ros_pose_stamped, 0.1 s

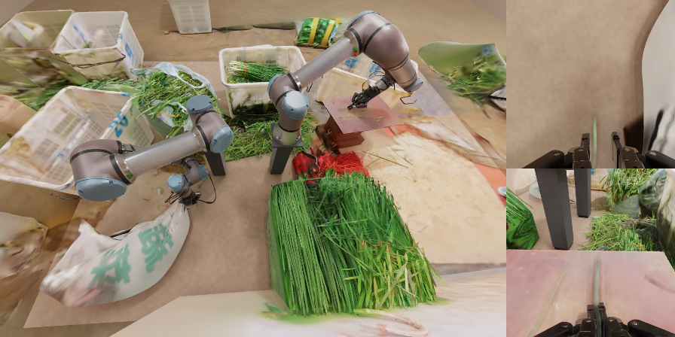R 297 -711 328, -21 71 -67, 96 28 0, 5. L -251 360 71, 0 0 -100, -34 94 0, 26. Camera -593 19 1147, 47 -4 -88, -4 -100 3
right_pose: {position: {x: 0.2971, y: -0.7107, z: 0.3280}, orientation: {x: -0.550, y: -0.730, z: -0.243, w: 0.326}}
right_gripper: {position: 0.0054}
left_pose: {position: {x: -0.2513, y: 0.3597, z: 0.0706}, orientation: {x: 0.174, y: -0.985, z: 0.000, w: 0.002}}
left_gripper: {position: 0.0256}

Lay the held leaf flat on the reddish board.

right_gripper: {position: 0.0000}
left_pose: {position: {x: -0.2513, y: 0.3578, z: 0.0469}, orientation: {x: 0.174, y: -0.985, z: 0.000, w: 0.003}}
left_gripper: {position: 0.0260}
